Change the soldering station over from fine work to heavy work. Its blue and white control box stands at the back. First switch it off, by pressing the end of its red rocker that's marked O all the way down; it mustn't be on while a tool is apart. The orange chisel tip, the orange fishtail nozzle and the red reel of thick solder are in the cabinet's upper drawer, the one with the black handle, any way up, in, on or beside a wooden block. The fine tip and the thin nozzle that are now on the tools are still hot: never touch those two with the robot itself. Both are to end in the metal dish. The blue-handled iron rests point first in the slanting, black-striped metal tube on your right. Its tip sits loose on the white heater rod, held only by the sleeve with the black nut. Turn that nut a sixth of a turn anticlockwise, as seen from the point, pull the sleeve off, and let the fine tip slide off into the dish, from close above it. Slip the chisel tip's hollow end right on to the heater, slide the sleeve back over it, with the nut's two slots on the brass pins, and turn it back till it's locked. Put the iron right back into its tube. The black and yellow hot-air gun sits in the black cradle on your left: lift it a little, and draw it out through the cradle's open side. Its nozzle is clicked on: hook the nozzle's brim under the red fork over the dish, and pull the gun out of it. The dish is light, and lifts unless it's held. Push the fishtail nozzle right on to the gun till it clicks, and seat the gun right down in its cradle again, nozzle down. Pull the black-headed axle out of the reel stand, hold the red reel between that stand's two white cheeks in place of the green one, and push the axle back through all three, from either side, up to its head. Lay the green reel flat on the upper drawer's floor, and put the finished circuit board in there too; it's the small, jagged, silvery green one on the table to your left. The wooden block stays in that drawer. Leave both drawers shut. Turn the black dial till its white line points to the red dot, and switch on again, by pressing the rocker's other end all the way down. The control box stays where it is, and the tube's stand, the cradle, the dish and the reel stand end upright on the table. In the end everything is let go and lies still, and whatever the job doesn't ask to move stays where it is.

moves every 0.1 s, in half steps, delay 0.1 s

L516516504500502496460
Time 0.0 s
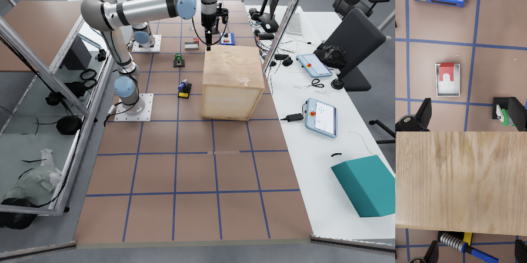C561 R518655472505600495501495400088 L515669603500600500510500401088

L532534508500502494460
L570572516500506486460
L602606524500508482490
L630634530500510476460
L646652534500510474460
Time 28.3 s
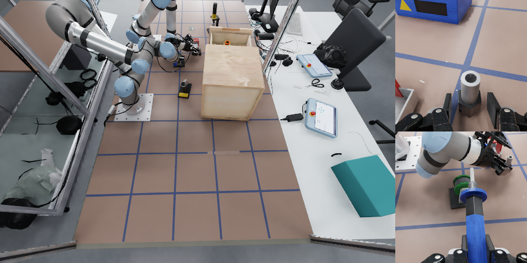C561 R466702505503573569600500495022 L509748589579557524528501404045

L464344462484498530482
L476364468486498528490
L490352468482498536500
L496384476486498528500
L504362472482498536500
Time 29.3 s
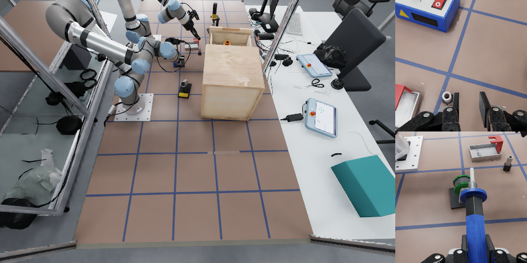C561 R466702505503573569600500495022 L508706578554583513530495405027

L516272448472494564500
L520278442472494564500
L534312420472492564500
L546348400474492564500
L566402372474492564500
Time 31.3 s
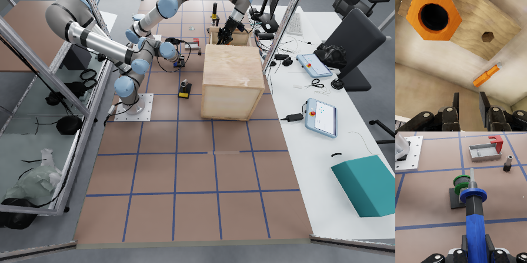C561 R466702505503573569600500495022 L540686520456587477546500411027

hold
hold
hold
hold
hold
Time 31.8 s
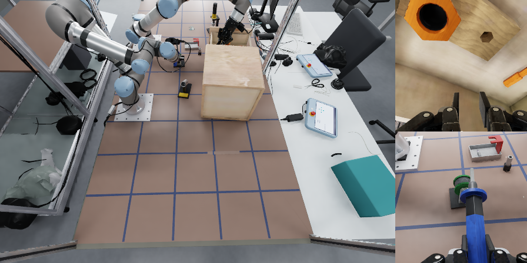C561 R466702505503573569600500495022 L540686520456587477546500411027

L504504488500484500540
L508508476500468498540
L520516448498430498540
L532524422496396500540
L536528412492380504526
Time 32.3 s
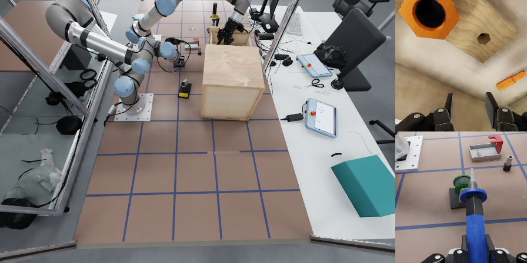C561 R466702505503573569600500495022 L541688516460587471557500418049

L538530406488374508511
L530524422488396510500
L522518440488416510500
L512510460490446508500
L506504476494468504500
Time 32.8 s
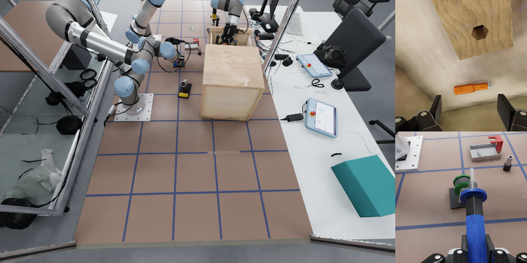C561 R466702505503573569600500495022 L547692504480584450593499462068

L502502488496484502500
L500500494498492500500
hold
hold
hold
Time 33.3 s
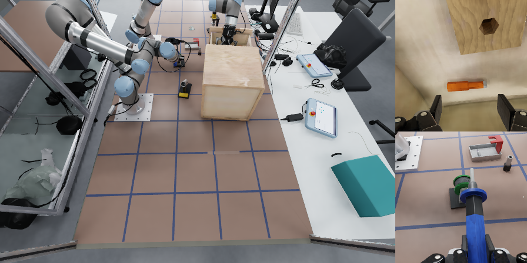C561 R466702505503573569600500495022 L547693502485583446596500472068

hold
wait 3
L498512492500496500500
L494524484500492500500
L492536478500488500500
L492542474500488500500
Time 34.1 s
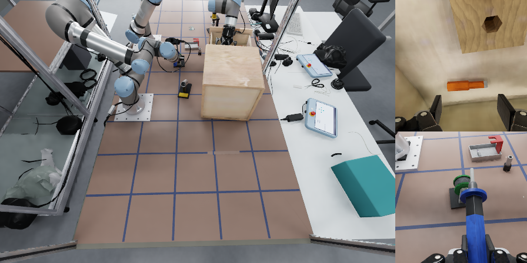C561 R466702505503573569600500495022 L547693501486583446597500474068

L492538476500490500500
L494534480500494500500
L496524486
L498516490
L500512494500498502460
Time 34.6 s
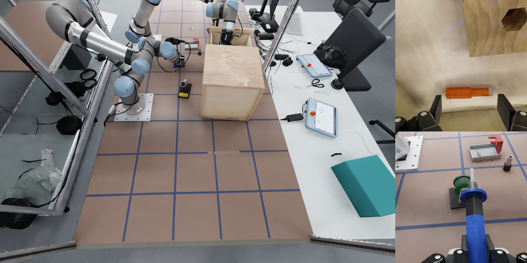C561 R466702505503573569600500495022 L546698498488583445598499478068

L500510498500500502460
L500508498500500502460
L500506500
L500502500500500500460
L500500502500500500460
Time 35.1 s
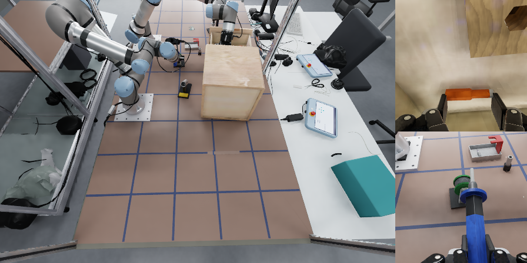C561 R466702505503573569600500495022 L546699497488583445598500478055

L502486506502500500460
L502474510
L506456526508500498490
L510440540512498496490
L518440558518496496490
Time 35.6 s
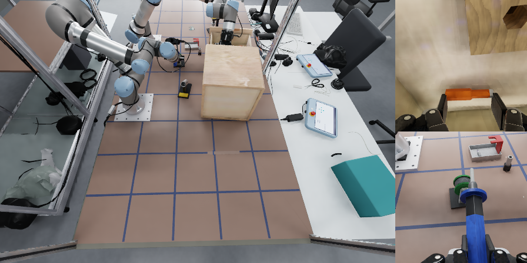C561 R466702505503573569600500495022 L546697498487583446598501478055

L524446572520494496490
L530462582522490496490
L534476588524486496490
L536484592524484496490
L538490594524484494490
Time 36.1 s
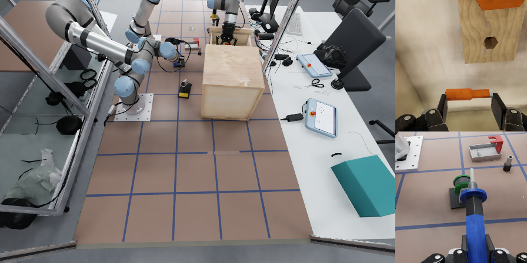C561 R466702505503573569600500495022 L549691508491589455598501482055

L536496588522484494490
L534498582520484494490
L524506562516488496490
L516514542510492498490
L510518526506496498490
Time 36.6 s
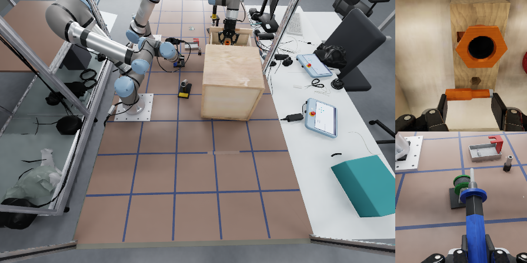C561 R466702505503573569600500495022 L554691520496593464599501490055

L506520514
L504516508
L502510506
L502506504
L500504504
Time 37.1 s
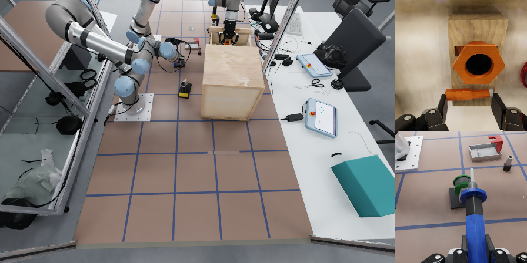C561 R466702505503573569600500495022 L555694522497594466600500491055

L500502504
L500502504
L500502504
L500502504
L500502502
L500500500
L500498500500498500514
L500498500500498500512
L500496500500500500512
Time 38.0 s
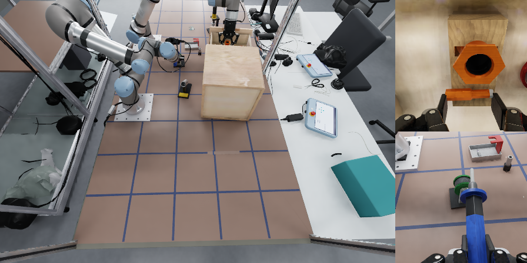C561 R466702505503573569600500495022 L555694522497594466600500491055

L500496500502502500512
L500476500506514498509
L500456502512526498500
L498448502516552490460
L496446504520574484460
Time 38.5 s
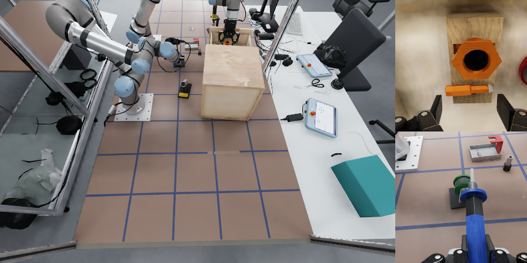C561 R466702505503573569600500495022 L555692522496595468599500486067

L494460506520598476460
L494472506520616470490
L494484508520628468473
L494492508520636468488
L494494508522640472500
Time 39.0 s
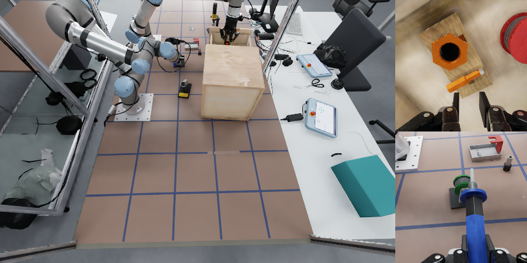C561 R466702505503573569600500495022 L554686523495598480579492440027

L492496508522644474500
L494496508522636480500
L494498506522628484500
L496498506518602488500
L496498504514578492500
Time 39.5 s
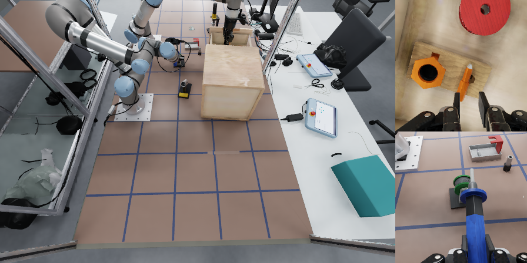C561 R466702505503573569600500495022 L553686524498600494519495402025

L498498502510550496500
L498498502506530498500
L500498502504516498500
L500498502502508500500
hold
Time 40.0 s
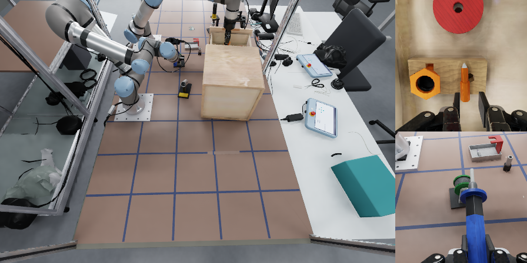C561 R466702505503573569600500495022 L553686524499600500492499400025

hold
hold
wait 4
L500510502500496500500
L500520504500492500500
L500534504500492498500
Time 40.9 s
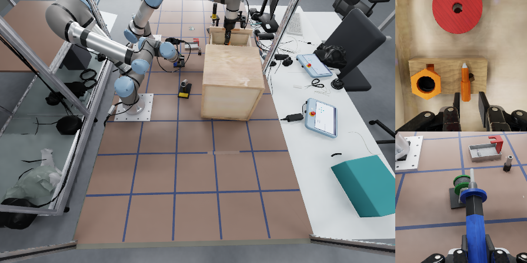C561 R466702505503573569600500495022 L553686524499600500491500400025

L500544506500492498500
L500542506500494498500
L500538504
L500530502
L500524502
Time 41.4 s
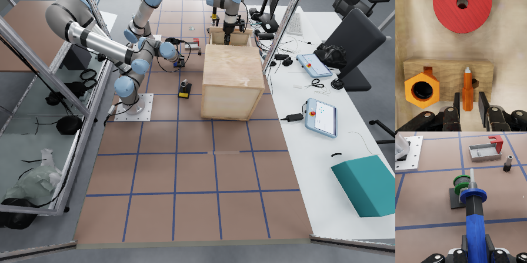C561 R466702505503573569600500495022 L553692525500600500495500400025

L500516502
L500508502
hold
hold
hold
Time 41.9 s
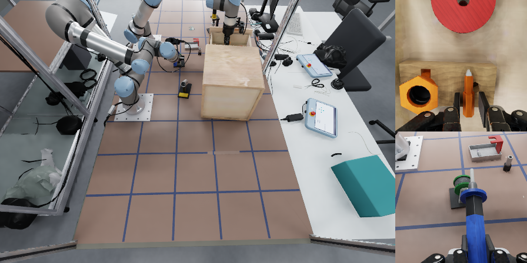C561 R466702505503573569600500495022 L553695525500600500495500400025

hold
L500498502500500500474
L500498502500500500474
L500498500500500500474
hold
L498496498500500500486
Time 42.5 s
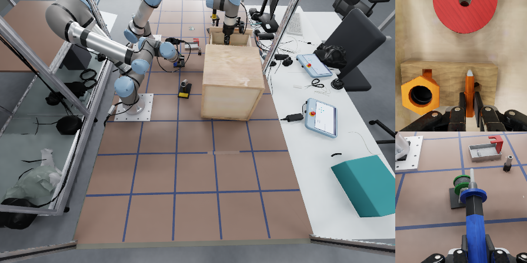C561 R466702505503573569600500495022 L553695525500600500495500400014

L500494498500500500486
L500482498500500500486
L500468498
L498442498
L498420500
L454408514494480490490
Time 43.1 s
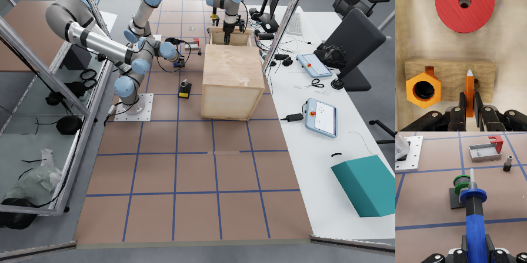C561 R466702505503573569600500495022 L552691525500600500495500400014

L412402528490460482490
L366402544484440474490
L334406556480426468490
L324426566474420466490
R502500502 L322444574470416464490
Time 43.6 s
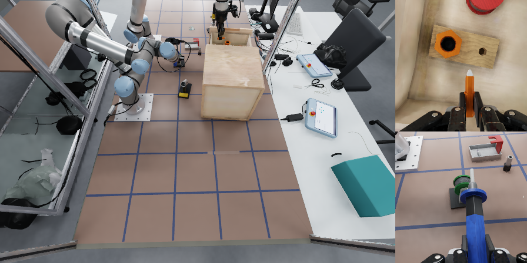C561 R466702505503573569600500495022 L539676530510599496516494402014

R520498518498512500490 L340482584466414464490
R540496534498522500490 L360514596462414466490
R576492568498542500490 L392562610458416468490
R604490596500558502490 L416600620454416468490
R618488610502566500490 L438628622452422470490
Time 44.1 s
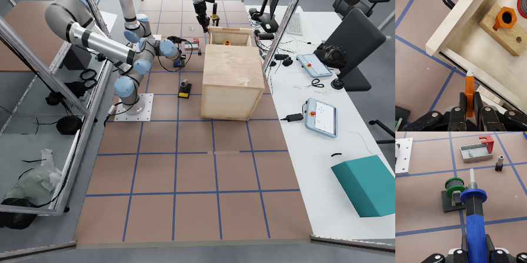C561 R471701508509574567599500486022 L517674543532594488554472421014

R622486616506568500490 L452642620452426472490
R596486594506556500490 L458620580462442478490
R572486572506542498490 L458592538470458484490
R544490546504526498490 L464558504482474492490
R526494526504516498490 L468534482490486496490
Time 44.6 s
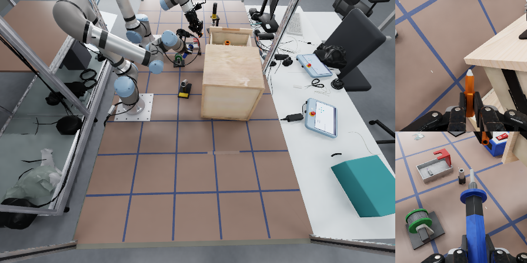C561 R487700522529573562590501457022 L509692557549586483571449451014

R514496514502508500490 L478518480494494498490
R506498506 L486510484
R504500504 L492504490
L496502494
L498502496
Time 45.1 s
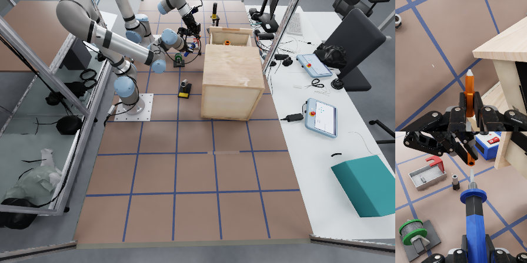C561 R489699525532572561588501453022 L506695556551584482572447456014

hold
hold
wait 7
L500502496498500502490
L498504494494500502490
L496506490494500502490
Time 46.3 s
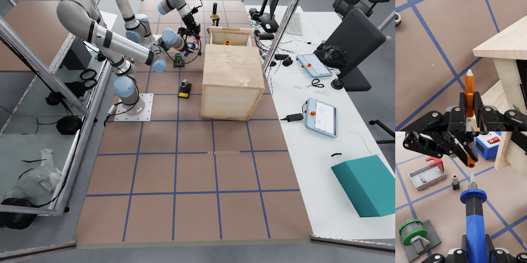C561 R489699525532572561588501453022 L506695555551584481572447456014

L496504488
L494504488
L494502486
L492502484
L492502484
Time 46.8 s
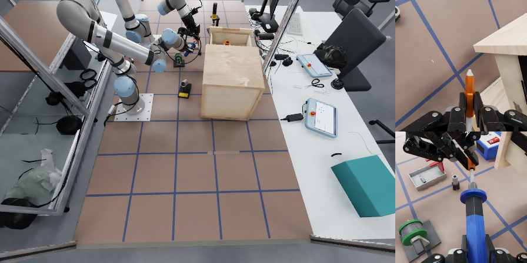C561 R489699525532572561588501453022 L505696553550584479573446458014

L490500484
L490500482
L490500480
L490500480
L490500480
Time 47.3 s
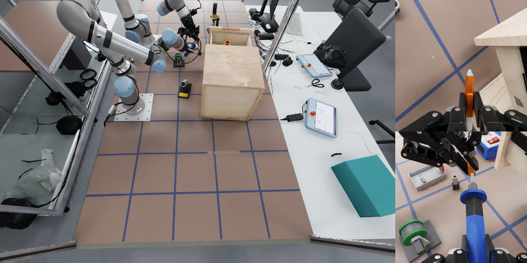C561 R489699525532572561588501453022 L504696551550584479573446458014

L492500482
L494500486
L496498488
L496498492
L498498494
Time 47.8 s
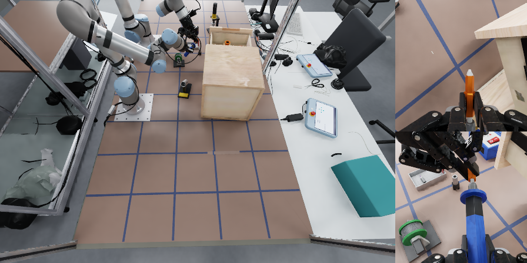C561 R489699525532572561588501453022 L503697548550584479573446458014

hold
hold
hold
hold
L502498500500500500516
L502498500500500500516
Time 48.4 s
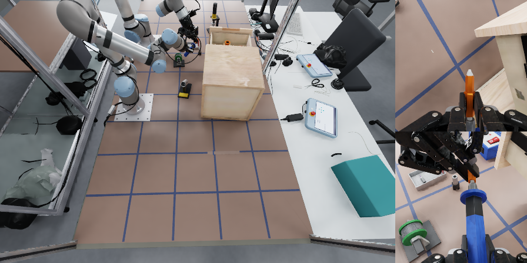C561 R489699525532572561588501453022 L502697548550584479573446458014

L498496502500500500516
L496492502500500500516
L486476506500500500509
L476460510
L468446526504502498500
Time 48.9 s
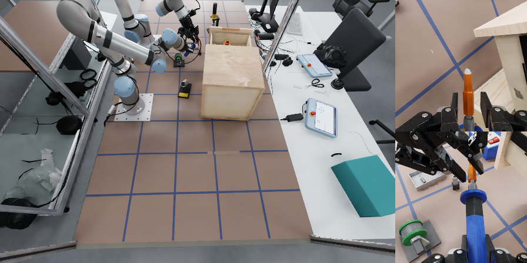C561 R489699525532572561588501453022 L502695548550584479573446458030

L464438542508504494500
L472470580528514484518
L484504614544524472518
L492570622562532466518
L500620620572538460518
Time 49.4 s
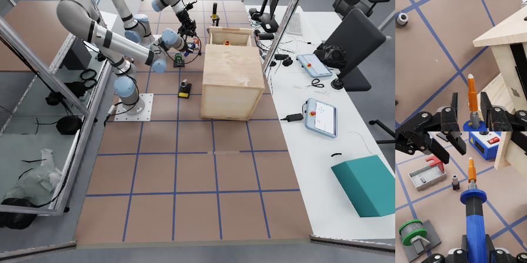C561 R489699525532572561588501453022 L498690556554583484567446449037

L500658610580538462500
L500682604586538464500
L498692598590536468500
L496696596592534470500
L496694594592530474500
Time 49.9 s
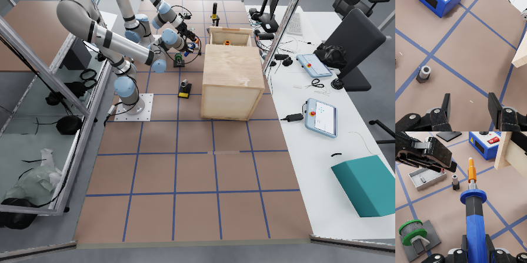C561 R489699525532572561588501453022 L500713572569572505544463418048

L498692592590528478500
L508658576570520484500
L518626560550514490500
L516582540530508496500
L514548526516504498500
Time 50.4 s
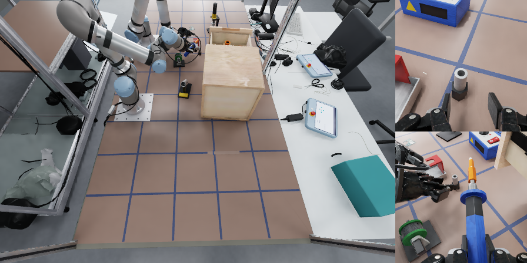C561 R489699525532572561588501453022 L501738584578559522530495405048

L508526514508502500500
L504512508
L502506504
L500504504
hold
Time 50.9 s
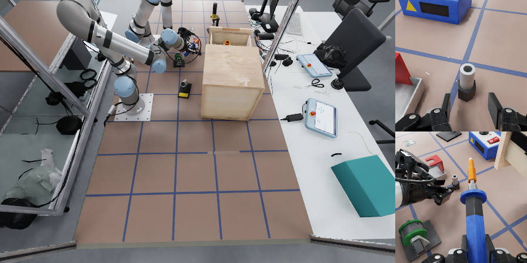C561 R489699525532572561588501453022 L503743586578558523529499404048

hold
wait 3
L512508502500498500500
L526516506500494500500
L542528512500492500500
L554538516500490500500
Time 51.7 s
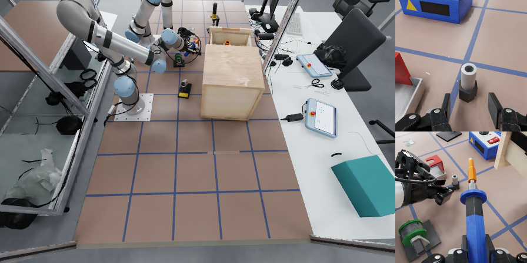C561 R489699525532572561588501453022 L504744587578558524530500405048

L552536516500492500500
L546532514
L532522510
L520514506
L512508504500500500460
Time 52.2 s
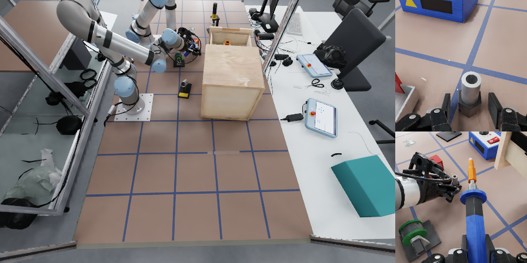C561 R489699525532572561588501453022 L511749589577558527533500406048

L506504502500500500460
L504502500500500498460
hold
L500488500500500500467
L498478500500500500473
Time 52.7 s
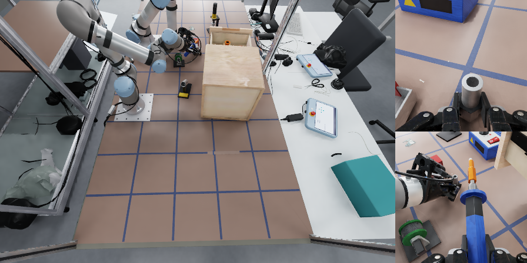C561 R489699525532572561588501453022 L512750589577558527533500406027

L496440500492496506473
L494406500482494510473
L490370500462482522490
L486380500460482522490
L482362500446472532490
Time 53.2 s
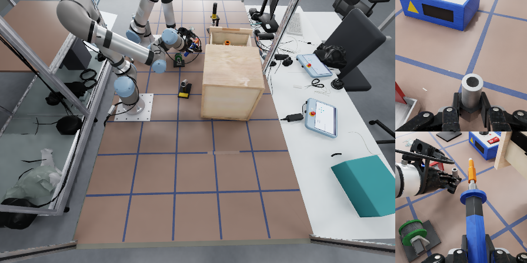C561 R489699525532572561588501453022 L512740589574562525536495407027

L478388502452476528490
R500498502500500498490 L478370500444466536490
L478390500454470532490
R500498504502498496490 L474364500444462540490
L476390500456470532490
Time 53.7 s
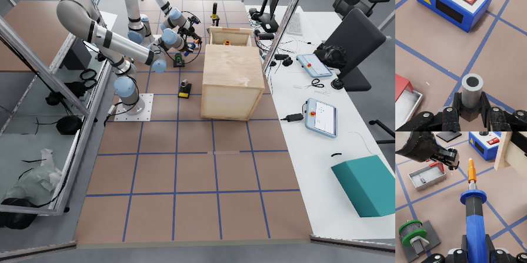C561 R490699525532572561588501453022 L511722589560579516551478417027

R502490522508494482490 L474362500450458544490
R506482540512490468490 L470336500444448554490
R514466568520484444490 L468308500438436566490
R518454592526480422490 L464284500436426576490
R518448604528480412490 L460276496440422582490
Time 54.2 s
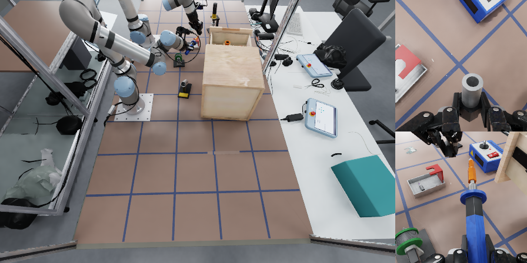C561 R491697529539564566589491456022 L509702589536593504574474438027

R516446606526482408490 L456272494446420586490
R508456586522486426490 L458318478458434572490
R504466566516492442490 L460368464470448558490
R500480542510496464490 L466422456482466538490
R500488524506498480490 L474464456490480522490
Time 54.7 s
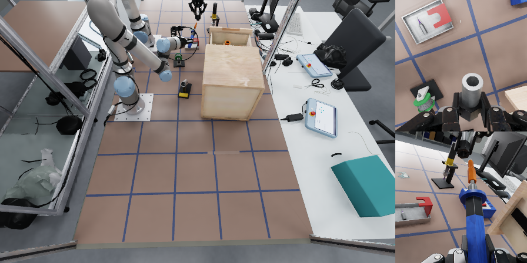C561 R494690543554536576583460460022 L504675588502599486596494472027

R500494512504498490490 L482486466496490512490
R500498506 L488496476498496506490
L490500486
L494500492
L494500494
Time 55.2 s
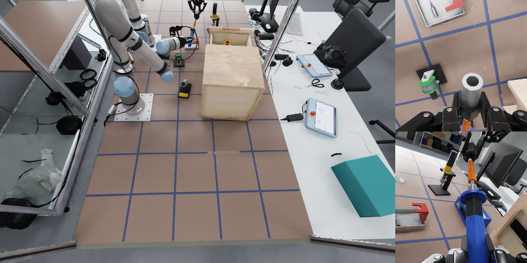C561 R494688545555531577580456460022 L502672583496598483598500478027

L494500496
L496500496
L496500498
hold
hold
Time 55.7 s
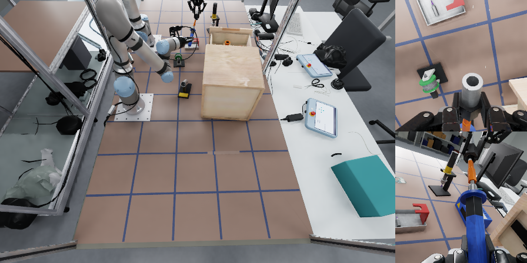C561 R494689546555531577581456460022 L501672583496598483597500478027

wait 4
L502500500500498504490
L502500498500498508490
L500502494500496508490
L500504488500498508490
L498506482
L496508478
